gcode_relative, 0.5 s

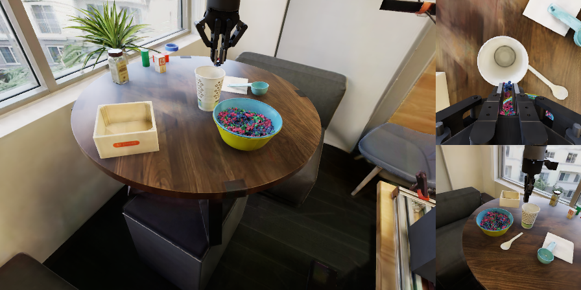R 698 10 171, 0 0 -100, -67 -74 0, 12. Camera 411 524 378, 34 -67 -65, -85 -51 9

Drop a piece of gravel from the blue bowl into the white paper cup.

G91 G1 X18.5 Y-9.6 Z-1.1 A-0.1 B-0.2 C5.4 S0.0
